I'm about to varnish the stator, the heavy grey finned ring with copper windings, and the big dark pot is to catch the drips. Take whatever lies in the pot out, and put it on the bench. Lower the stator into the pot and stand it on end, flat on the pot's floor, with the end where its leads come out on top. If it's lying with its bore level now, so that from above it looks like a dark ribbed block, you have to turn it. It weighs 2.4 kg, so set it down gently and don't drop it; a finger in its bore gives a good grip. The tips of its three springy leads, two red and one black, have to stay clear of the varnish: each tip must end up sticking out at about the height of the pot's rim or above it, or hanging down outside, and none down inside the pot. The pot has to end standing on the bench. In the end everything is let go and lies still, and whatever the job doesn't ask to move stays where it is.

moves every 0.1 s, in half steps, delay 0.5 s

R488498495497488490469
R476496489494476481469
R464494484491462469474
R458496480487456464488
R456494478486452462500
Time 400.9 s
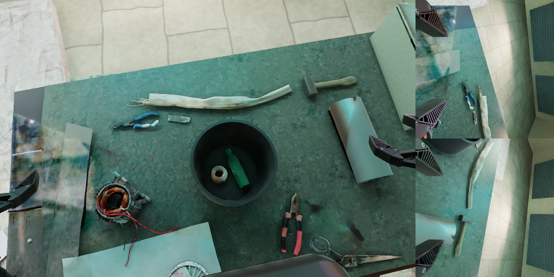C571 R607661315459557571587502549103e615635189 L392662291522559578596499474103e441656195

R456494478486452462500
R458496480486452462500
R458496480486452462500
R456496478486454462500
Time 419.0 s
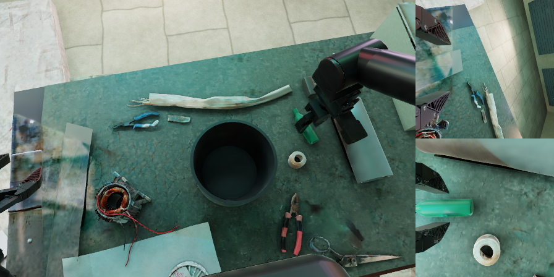C571 R584711332500600499409500459052e596588283 L395664291522564574593510464075e439654191

R564432516 L535530499485540545500e440462477
R550446514 L536532495483540545500
R525472507 L539528496485542545500
R509490503 L545526496484544543500
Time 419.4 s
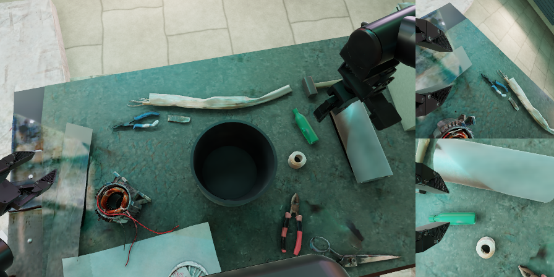C571 R593691334499600499409499458052e603576280 L401670291516577561571533439061e428649181

L553524490482548535500
L562522485478550530500
L565514480474552525500
L573508477472554517500
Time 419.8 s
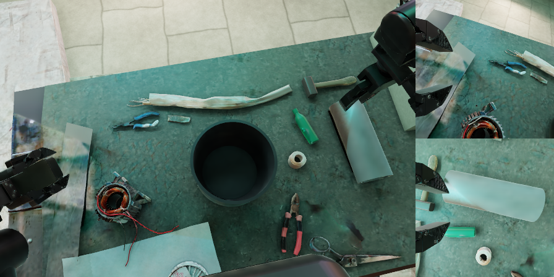C571 R604678337499600500409499458052e607569277 L408675292504587549538544419061e417642178

L572500476472552511500
L571498474471552507500e443454580
L566496477473548506500e451456586
L554494477473544508500
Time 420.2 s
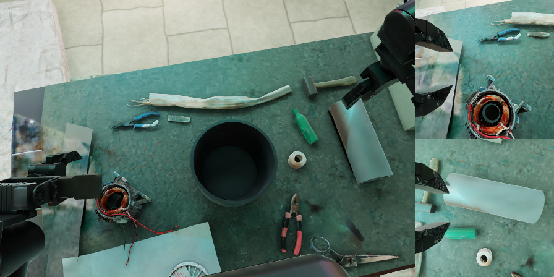C571 R605677337499600500409499459052e607569277 L419681288497593536497535407061e407636182

L545494488480534504500
L534492500488522502500e492486555
L520494502496510499500e489482533
L500496506
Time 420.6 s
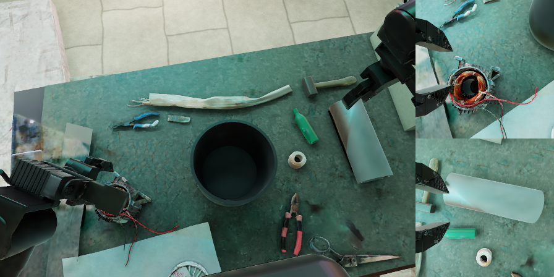C571 R605677337500600500409500459052e607569277 L436682281501599514460513409061e398630195

hold
hold
hold
L498518501501502502500
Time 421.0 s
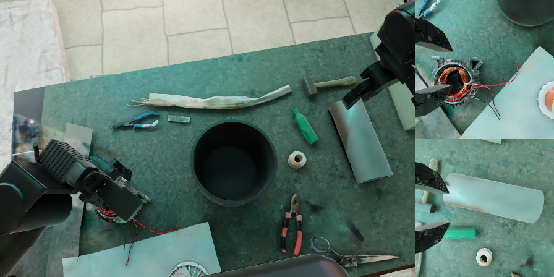C571 R605677337500600500409500459052e607569277 L444682277501600500441500419061e395627206

L498536501501504502500
L499546496e489484505
L501550496e488482508
L493546498
L496544499
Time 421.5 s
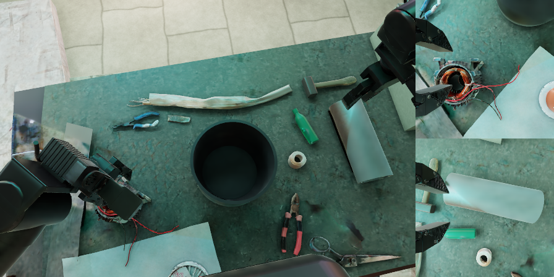C571 R605677337500600500409500459052e607569277 L444682278500600501440501420061e394626208

L499544498
L503548495
L503542495497500499492e502502506
L503536495497500499492e500498506
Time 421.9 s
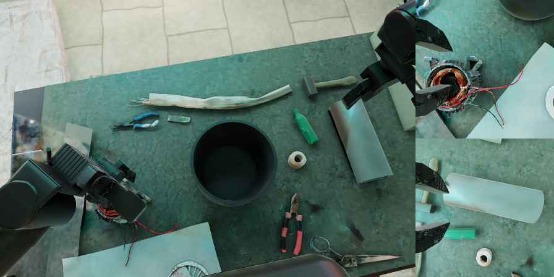C571 R605677337500600500409500459052e607569277 L444691278500600501439501421061e393625208

L496518501498500501460
L498504501500500500460
L500500500500500500460
L500500500500500500460
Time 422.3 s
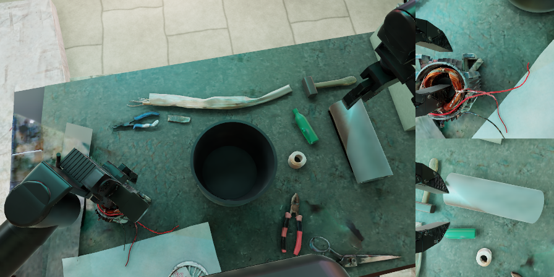C571 R605677337500600500409500459052e607569277 L444700278500600501439501421060e394626208

L500500500500500500460
L500500500500500500460
hold
hold
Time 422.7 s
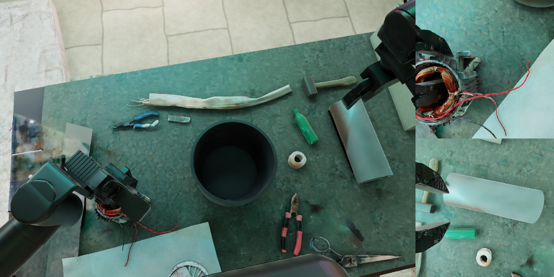C571 R605677337500600500409500459052e607569277 L444703278500600500439500421041e394626208

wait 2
L500496500
L500492500
L500484500
L502476499
L501462504
L502450512
L500500500500500500490
L500500500500500500490
L497508497
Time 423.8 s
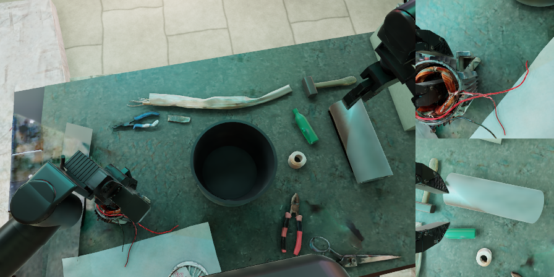C571 R605677337500600500409500459052e607569277 L444703277500600499439499421041e394625208

L501510497
L501508502
L501506502
L501506502
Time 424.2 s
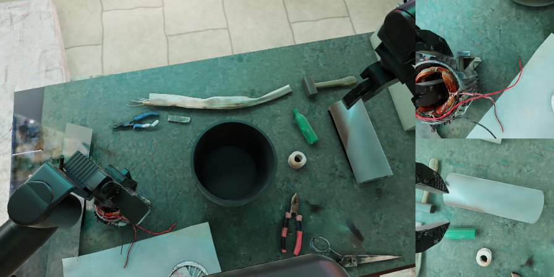C571 R605677337500600500409500459052e607569277 L444702276500600498439498421042e394625208

L500500500
L500496500
L500490500
L502484499
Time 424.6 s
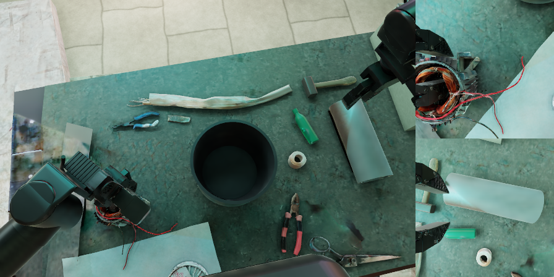C571 R605677337500600500409500459052e607569277 L444703276500600497440497420042e394625208

L502476499
L502470506e487478510
L500464513e485476511
L497460516
L498458513
L500456513
L500466515
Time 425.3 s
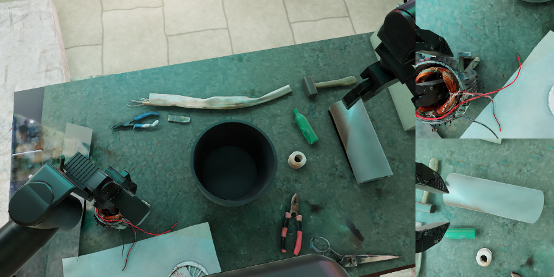C571 R605677337500600500409500459052e607569277 L444702274500600495440496420042e393625208

L498478515
L500484513e492486509
L500486513e492486509
L500486513
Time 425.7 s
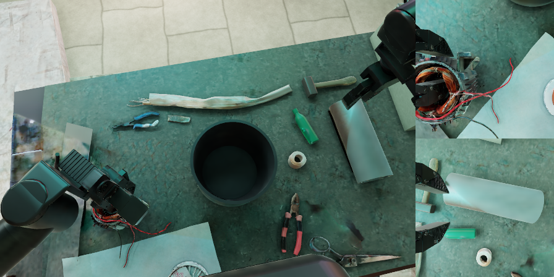C571 R605677337500600500409500459052e607569277 L444697273500600494440496420042e391621209

L502486512
L500488508
L500494506
L501494504
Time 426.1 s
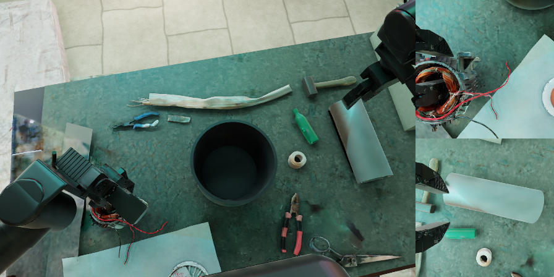C571 R605677337500600500409500459052e607569277 L444696274500600495440496420042e391620210

L499496504
hold
hold
hold
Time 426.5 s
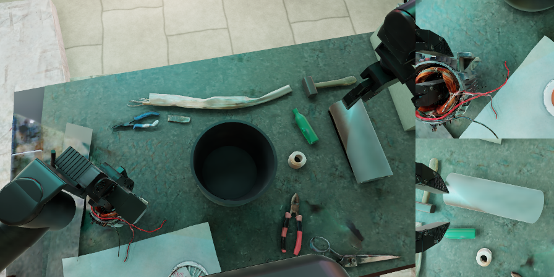C571 R605677337500600500409500459052e607569277 L444694275500600496440497420042e390619210

hold
hold
hold
L508492500500504500490
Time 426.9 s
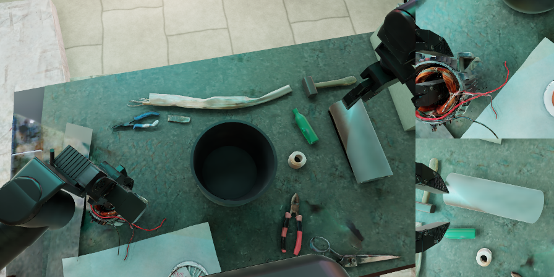C571 R605677337500600500409500459052e607569277 L444694276500600497440497420042e390619210

L517484501502508499490
L521482502501508497490
L524482503501508497490
L523480501502510499490e497492518
L526478504503510497490e495488518
L523474506503510497490
L514480506502508499490
L518482503502508499490
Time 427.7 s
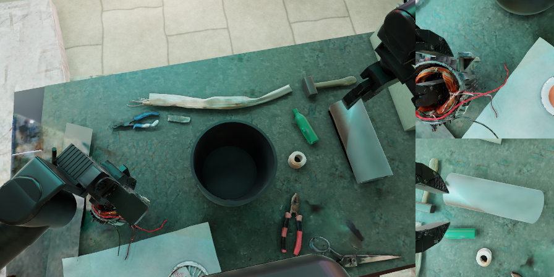C571 R605677337500600500409500459052e607569277 L446691276500600497437498423042e390619212

L526480502502510499490
L528476502501510497490e500490521
L526476504503510497490e496486522
L521476506504510499490
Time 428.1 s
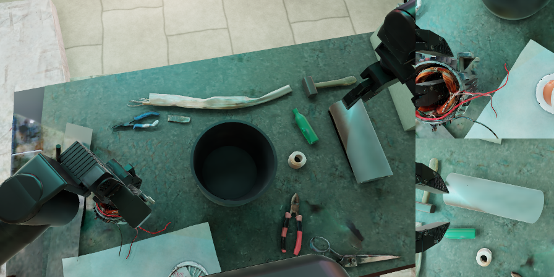C571 R605677337500600500409500459052e607569277 L450687276501600498432499427042e390618214

L519476507504510499490
L520484502502508499490
L522484504501508497490e500490521
L524480503501510497490e499484523
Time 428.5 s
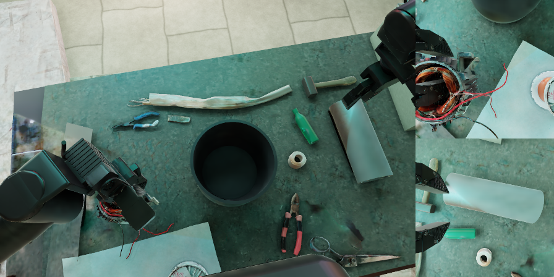C571 R605677337500600500409500459052e607569277 L455684276502600498427500431042e391618217

L523474507504510499490
L521474508504510499490
L526478504503510497490
L526478502501510497490
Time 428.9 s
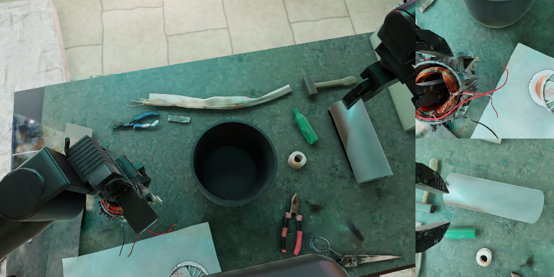C571 R605677337500600500409500459052e607569277 L458680276502600499423501436042e391617220

L524478503502510499490e502484527
L526478504503510497490e501478529
L525476507504510499490
L522478510504508499490
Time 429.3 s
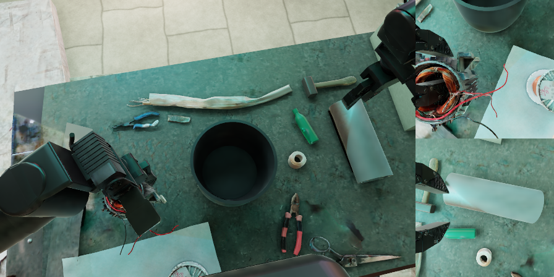C571 R605677337500600500409500459052e607569277 L462676277503600500419503441042e391615224

L529478506501510497490
L528478504501510497490e506484532
L527480506504508499490e503476530
L524480509504508501490
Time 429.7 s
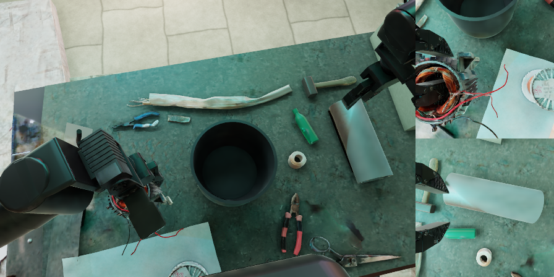C571 R605677337500600500409500459052e607569277 L466672277504600501416504447042e392614228

L526480511502508499490
L531482507501508497490
L529484506502508499490e510480532
L529484506502508499490e509472535
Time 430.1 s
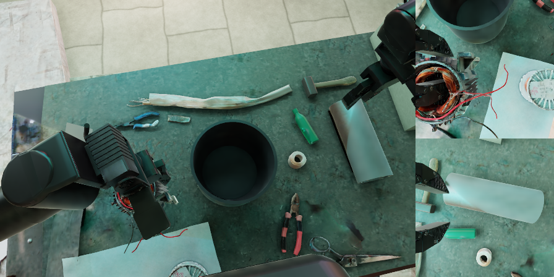C571 R605677337500600500409500459052e607569277 L471668277505600501413505452042e394613233

L528480510504510499490
L524482511504506499490
L527488506502506499490
L529490506e515476535
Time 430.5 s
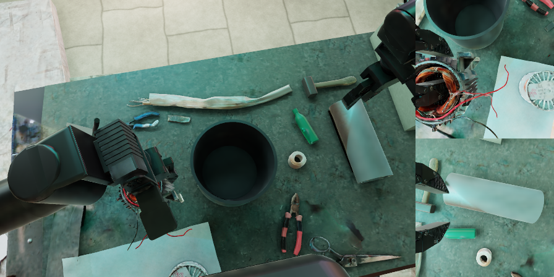C571 R605677337500600500409500459052e607569277 L476665278506600501410506456042e396611238

L534488508500506500490e516468539
L529484512503508501490
L528486516504506501490
L530490509502506499490
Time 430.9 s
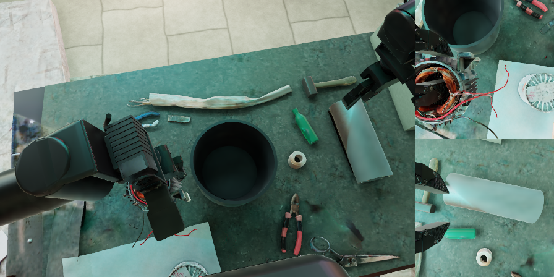C571 R605677337500600500409500459052e607569277 L480662279506600502408506461042e398608243

L527490506e518470532
L530492508500504500490e520462536
L527492513503504503490
L532492515503504501490
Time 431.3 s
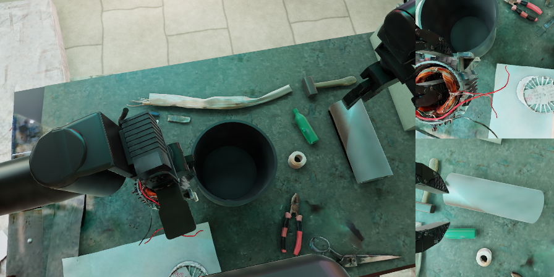C571 R605677337500600500409500459052e607569277 L486660279505600502406506465042e401604249

L534496508
L534496508501504502490e529470533
L534496508e530462535
L527492513503504503490
